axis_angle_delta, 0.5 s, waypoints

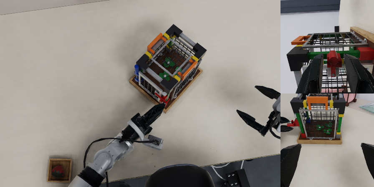R 268 -237 176, 69 67 -29, 70 -72 1, 80. L 291 -17 87, 60 -80 0, 3 2 -100, 28. Camera 81 62 938, 29 -2 -96, -8 -100 0

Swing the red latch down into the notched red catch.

right rotation: -0.76 0.53 -0.38 0.1; gripper: 8.3
left position: -2.7 4.2 0.5; rotation: -0.55 -0.04 -0.83 0.4; gripper: 2.9
